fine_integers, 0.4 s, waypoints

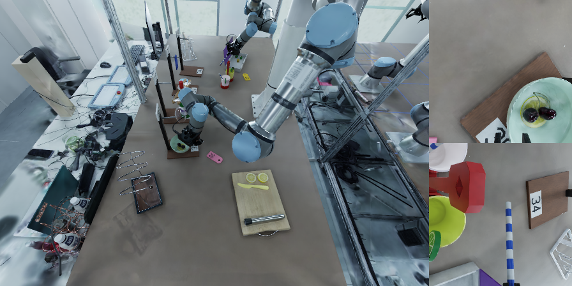R 325 -406 205, 47 -39 -79, 80 -21 57, 7. L 552 463 112, 24 -11 -96, 84 -47 27, 25. Camera 403 1107 996, 1 -59 -80, -100 -4 2
32543,-40597,20513,20419,14455,2171,689,55191,46269,11217,25115,14731,2239,2520

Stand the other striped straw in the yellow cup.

31162,-38989,21642,14094,19587,-263,0,55191,46275,11204,25123,14733,2246,2610
